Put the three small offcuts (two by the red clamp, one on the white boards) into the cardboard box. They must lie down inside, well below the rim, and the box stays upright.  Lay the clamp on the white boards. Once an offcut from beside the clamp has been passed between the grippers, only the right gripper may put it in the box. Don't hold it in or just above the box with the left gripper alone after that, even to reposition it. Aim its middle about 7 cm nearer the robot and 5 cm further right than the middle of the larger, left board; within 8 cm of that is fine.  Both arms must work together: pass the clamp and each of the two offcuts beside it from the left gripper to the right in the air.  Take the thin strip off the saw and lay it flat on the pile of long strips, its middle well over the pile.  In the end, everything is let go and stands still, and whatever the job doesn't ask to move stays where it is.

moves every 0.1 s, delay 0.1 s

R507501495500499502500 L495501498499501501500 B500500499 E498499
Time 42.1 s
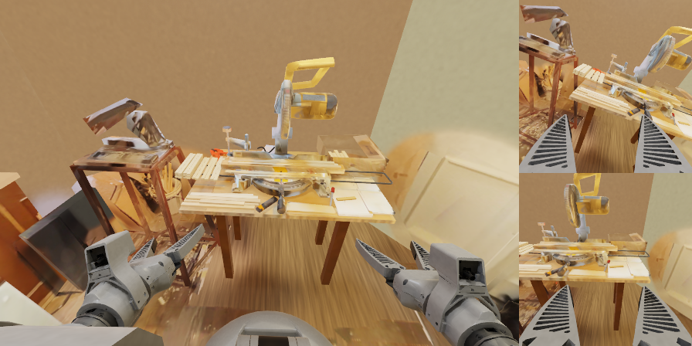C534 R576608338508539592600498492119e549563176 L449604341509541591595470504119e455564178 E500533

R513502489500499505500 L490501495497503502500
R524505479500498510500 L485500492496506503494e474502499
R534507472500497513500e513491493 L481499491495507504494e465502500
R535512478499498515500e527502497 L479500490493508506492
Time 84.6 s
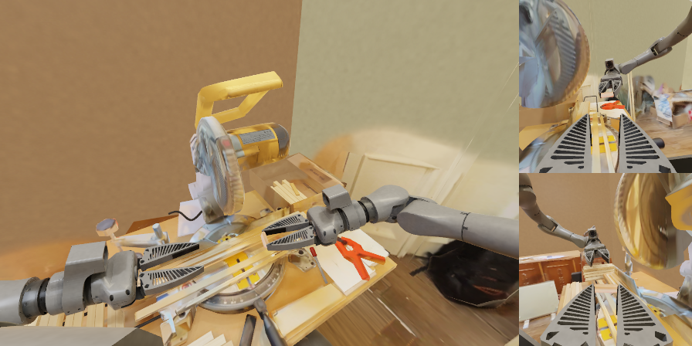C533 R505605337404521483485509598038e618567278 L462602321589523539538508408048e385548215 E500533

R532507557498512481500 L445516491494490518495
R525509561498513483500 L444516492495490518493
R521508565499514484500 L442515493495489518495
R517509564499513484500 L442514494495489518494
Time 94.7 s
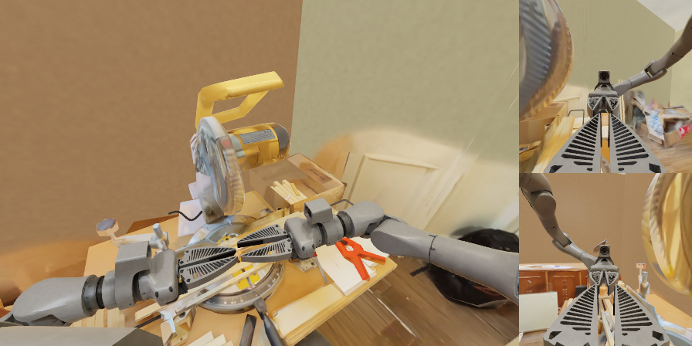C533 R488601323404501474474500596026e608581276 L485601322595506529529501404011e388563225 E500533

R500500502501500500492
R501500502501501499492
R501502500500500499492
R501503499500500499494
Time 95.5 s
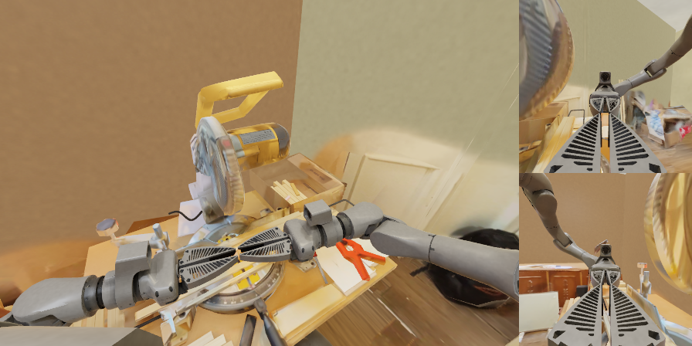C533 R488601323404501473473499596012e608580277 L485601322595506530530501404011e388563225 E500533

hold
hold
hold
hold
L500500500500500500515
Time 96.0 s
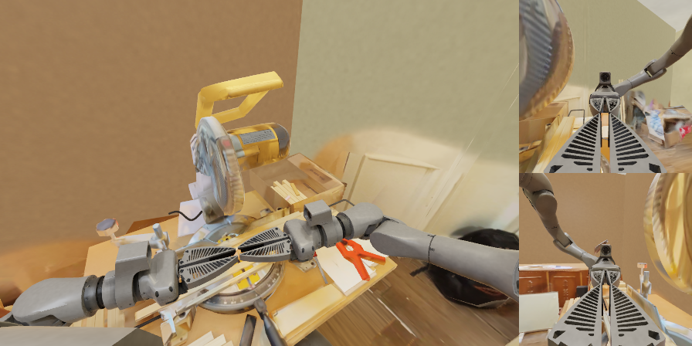C533 R488601323404501473473499596012e608580277 L485601322595506530530501404011e388563225 E500533

L500500500500500500515
L500500500500500500510
hold
R510500506500501498500e508490504 L492502497e494490502
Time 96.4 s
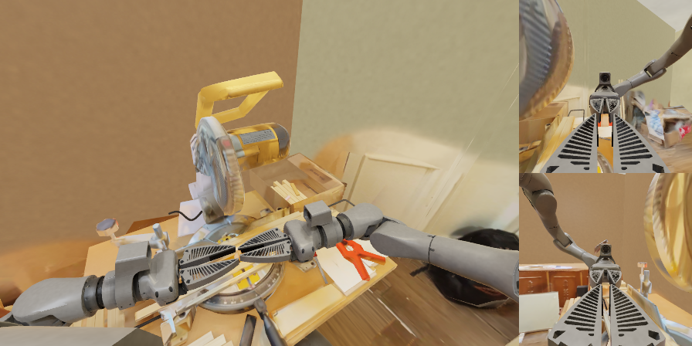C533 R488602322404501473473500596012e609580277 L485601322595506529529501404024e388562225 E500533

R520499511e512486505 L484503493499500502500e492484500
R532497529500505491500 L488511490495499508500
R539501538499508484500 L496516489492499512500
R542503546498510481500 L503525484488499517500
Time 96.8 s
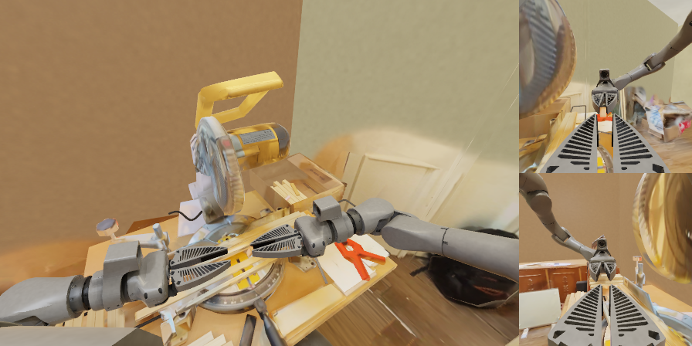C533 R497603328403509477478505597012e614574278 L480602321594513530530501405024e385555224 E500533

R541503549498510480500 L504528483486499520500
R535504554498511481500 L507529480485499519500
R531505558499512482500 L506529480486499519500
R525506562499513483500 L503528489488498520500
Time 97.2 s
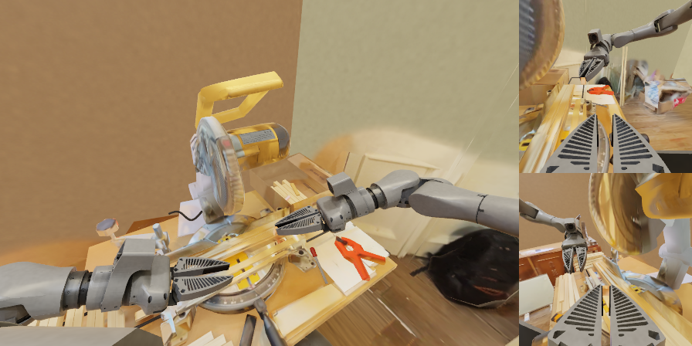C533 R512607347406534490495515599012e621562280 L482610316586542528533495406024e381541221 E500533

R521505564500513484500 L501527497490497519500
R517505565500513485500 L497525512493494519500
R516504565499513485500 L494522524495493519500
R516505564499513484500 L493522527498494517500
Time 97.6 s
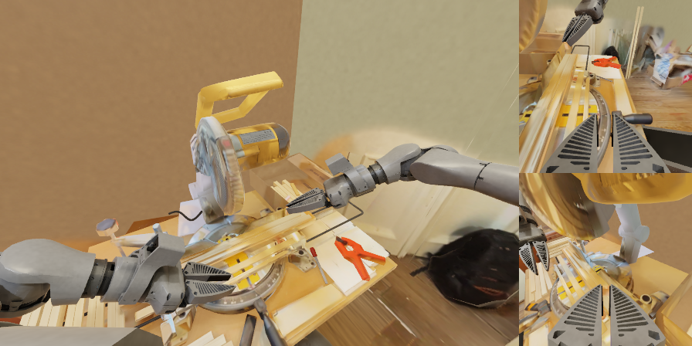C533 R522612372416554506518517597012e618557289 L482620318569567527542494409024e379533227 E500533

R516505564499513484500e473493533 L493524526500495514500
R516508561499514484500e470495532 L496523516500497508500
R514515556499514484500 L496521509500499504500
R516519552500514483500 L497512505e501511504
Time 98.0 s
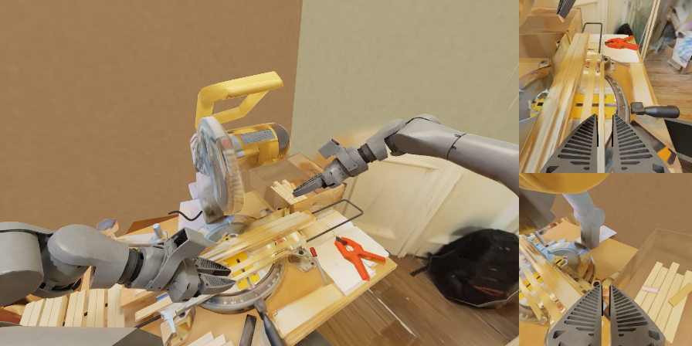C533 R532618397434573519541514590012e609554301 L481630325556577530548499412024e378532241 E500533

R517521549500515483500 L498503505e501514496
R516526543500514483500 L497496508
R513528538501513484500 L497498505
R504529527501508489500 L497501502
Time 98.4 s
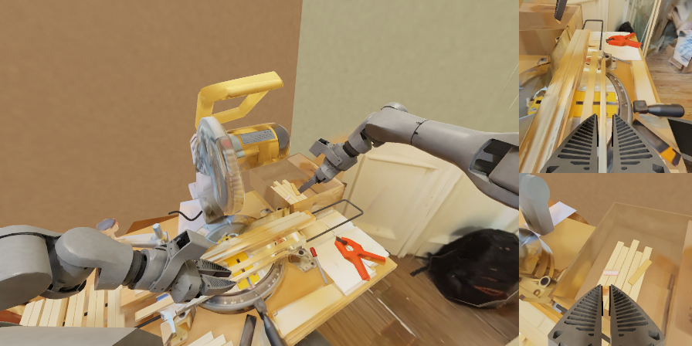C533 R541630415459587529561502579012e595551311 L481631326556577530548499412024e378535242 E500533

R498530517500504494500 L497501502
R494527510 L498501501e501510495
R492524505 Le501512494
R495514502501499500514 L500497503
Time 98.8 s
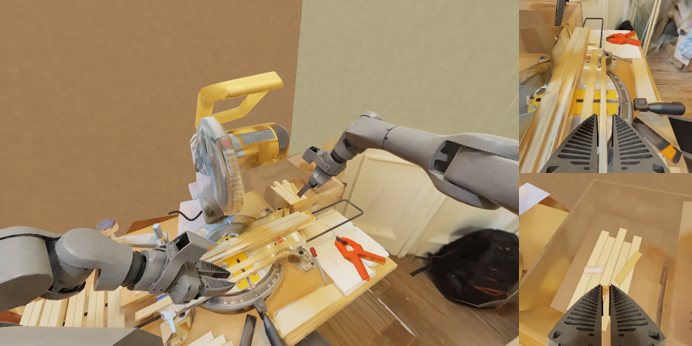C533 R542641422468590531566497575012e583553315 L480632326555578530548500412024e378536241 E500533

R497504501501499500514
R499500501501500500510
R500499502
Re496502500
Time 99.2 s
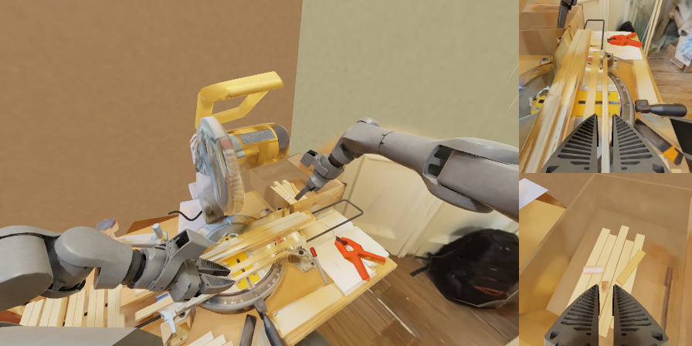C533 R541644422468589532566497575024e582555315 L480632327555578530548500412024e378537240 E500533

Re496502500
R498502497
hold
hold
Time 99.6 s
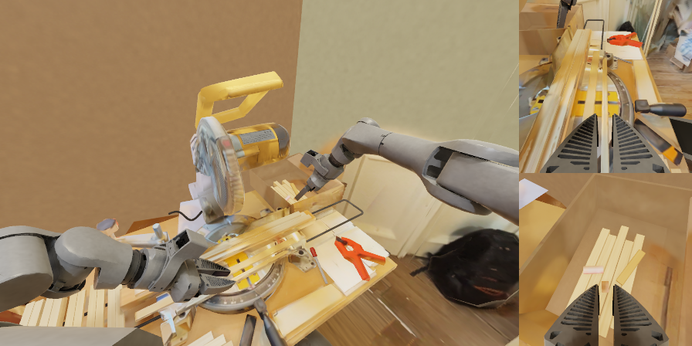C533 R541644422468589532566497575024e581556315 L480632327555578530548500412024e378538240 E500533

hold
hold
hold
hold
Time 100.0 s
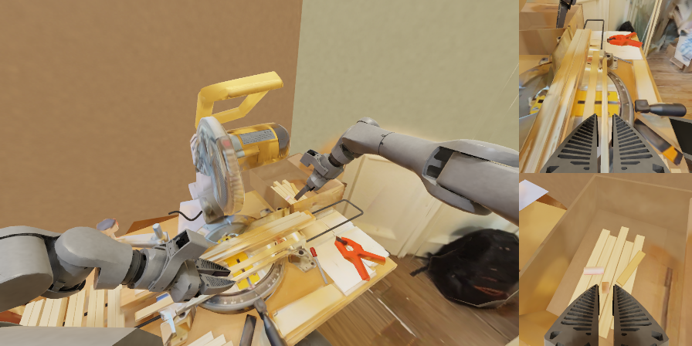C533 R541644422468589532566497575024e581556315 L480632327555578530548500412024e378538240 E500533

hold
L501502500
L502504501500500501500
L502504503
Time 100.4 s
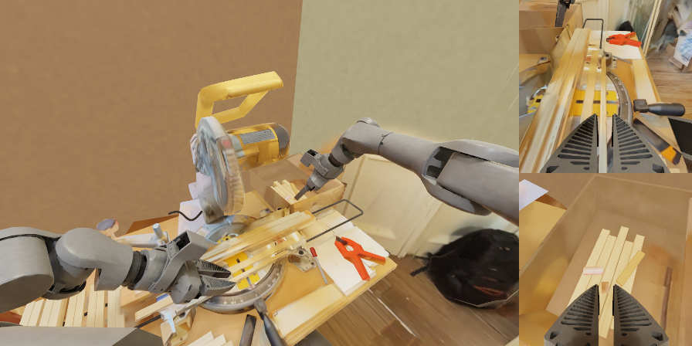C533 R541644422468589532566497575024e581556315 L480632326555578530548499412024e378538240 E500533

L501504502e501508500
L500504501e501511496
L500501504
L500501503
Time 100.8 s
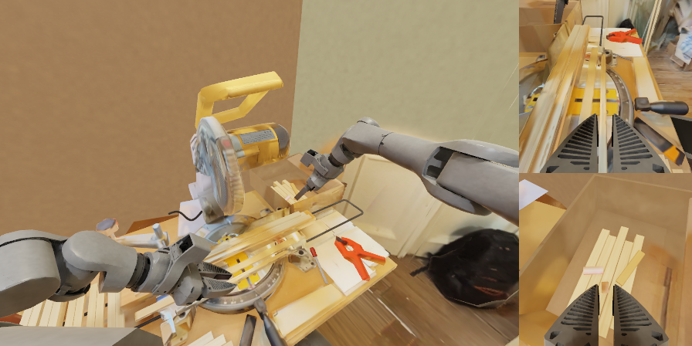C533 R541644422468589532566497575024e581556315 L481634326555578530548500412024e379541241 E500533

L499502502
L499502502501499500493
L500500502501500500493e501504497
L500499501501500500487
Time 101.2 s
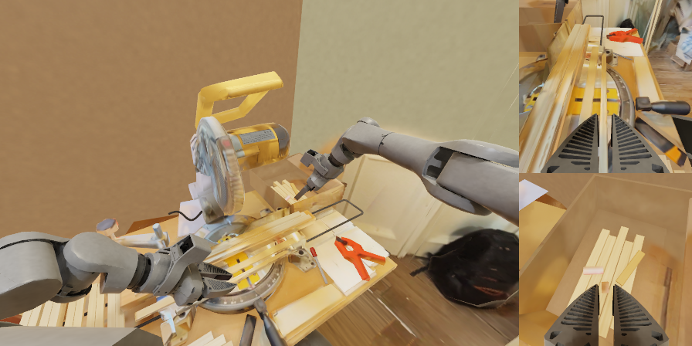C533 R541644422468589532566497575024e581556315 L481635327554578530548500412022e379541241 E500533

L500498501500500500490
L500500501500500500492
L500500501500500500493
L499500501500499500495
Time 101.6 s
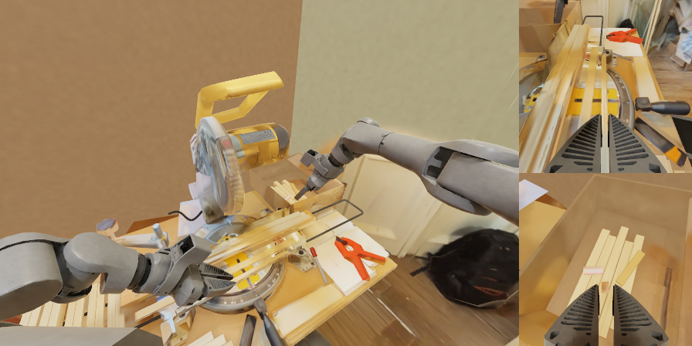C533 R541644422468589532566497575024e581556315 L481635327555578530548501412011e379542240 E500533

L500500501500499500495
hold
hold
hold
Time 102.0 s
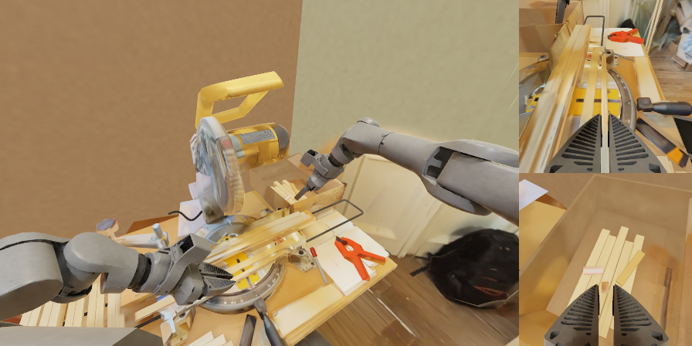C533 R541644422468589532566497575024e582555315 L481635327554578531548501413011e379542240 E500533

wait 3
R502490499 L499489499
R503480498 L499479498
R501462495501499502500 L497477486
R497449492503498504500 L494479475
R493447489506497507500 L487491457499501500490
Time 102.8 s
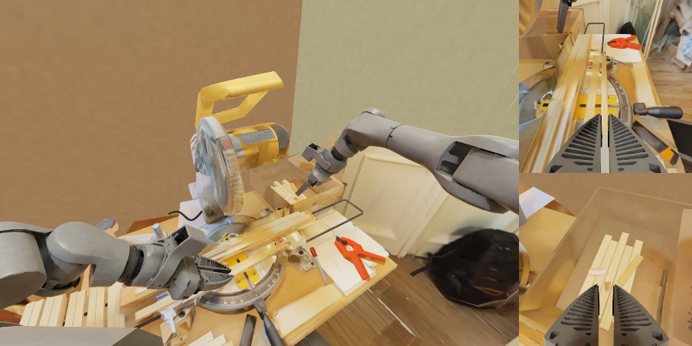C533 R541637420467589531565497576024e586554314 L480627326554578532549502413011e379541236 E500533

R489450487507497509500 L483501445498502500490
R492467486505498507500 L481506436497501498490
R494479490504498505500 L478506437497501498490
R497491494502499503500e506507493 L471510440
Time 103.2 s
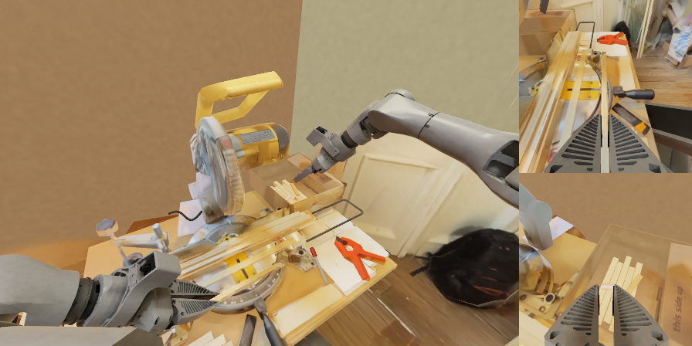C533 R536615416456581538562497578024e600552308 L472624307555578531546502411011e385534209 E500533

R499498498e500506497 L466512444
R499505497 L458517450e540481452
R498502498 L453519454e539496460
R498501499 L450520463
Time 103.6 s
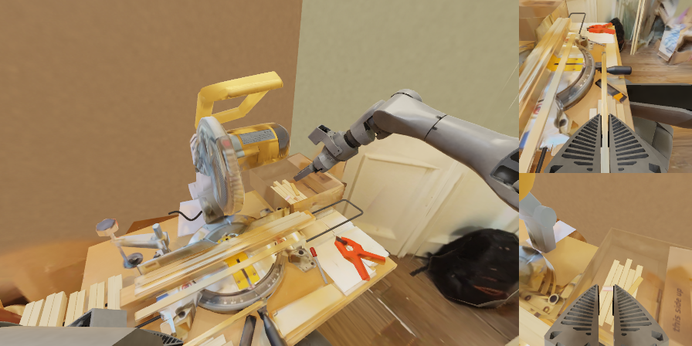C533 R536614415455580539562497578024e602554306 L457629286556578528545500411011e396523189 E500533

R498501499 L449522466
R498501499 L459523471e513512490
L470522477e509517494
L484523491
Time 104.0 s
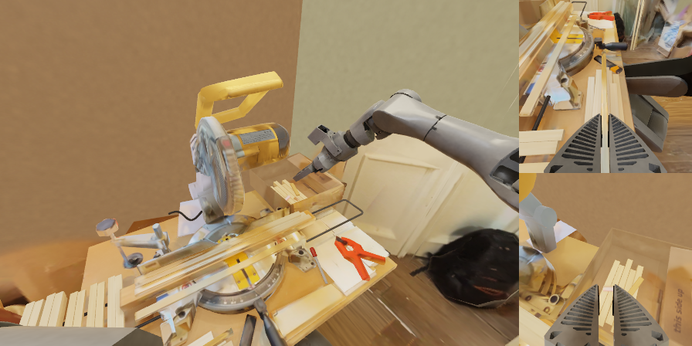C533 R535614415454580539562497579024e602554306 L439638275556578529546499411011e403525182 E500533

L493526496
L498518500
L498511501
L498506500501501501516
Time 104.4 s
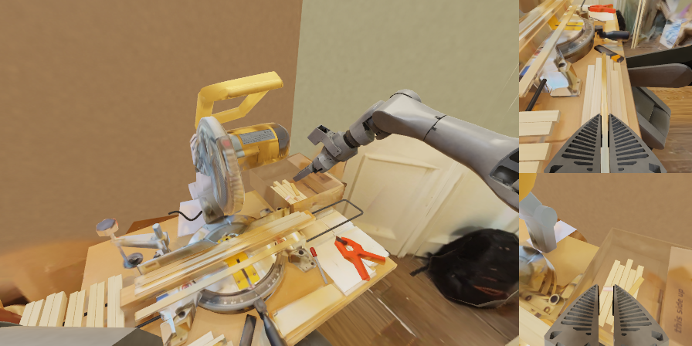C533 R535614415454580539562497579024e602554306 L437646273556578529547499412011e403531182 E500533

L498503500500501501516
L499501499500501501515
hold
hold
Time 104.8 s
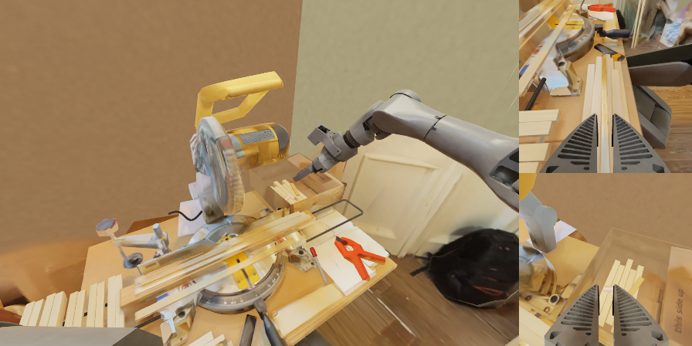C533 R535614415454580539562497579024e602554306 L437646273556578529547500411025e403531183 E500533

L499501499
hold
hold
hold
